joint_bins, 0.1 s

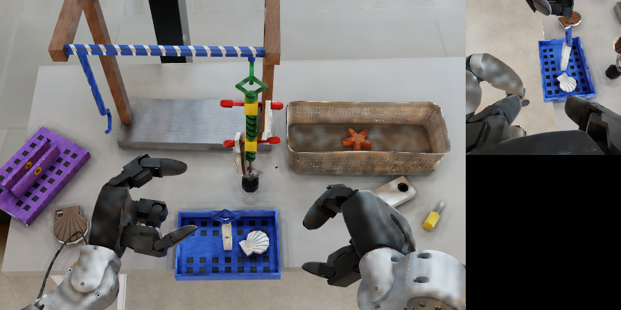R joints -38 -51 39 -40 80 77 -69, 258 -66 115, -2 72 -69, 100 -3 -5, 46, tips -22 71 125, -22 126 118, -53 60 56. L joints -16 52 -53 1 -51 -27 28, 307 93 131, 25 -97 6, 94 25 22, 69, tips 7 42 129, 7 122 134, 42 40 58. Camera -3 -1 702, 55 5 -83, 6 -100 -2

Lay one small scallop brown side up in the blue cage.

117 138 146 142 124 123 122 115 128 128 128 128 128 128 128 128 128 128 128 128 128 128 128 129 203 128 128 128 128 128 128 128 128 128
